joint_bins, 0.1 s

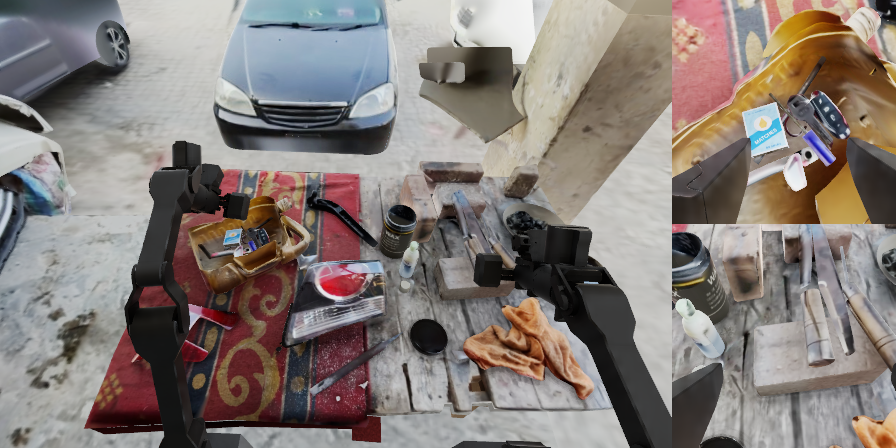R joints -1 70 73 -45 0 1, 349 -313 266, 75 0 -66, -1 -100 -1, 86. L joints 7 124 130 -62 10 13, 535 343 210, 56 -11 -82, -16 -99 2, 48. Camera -69 56 851, 66 -1 -75, 2 -100 3

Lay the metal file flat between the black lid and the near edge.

130 130 130 126 128 126 255 128 128 128 128 128 128 140
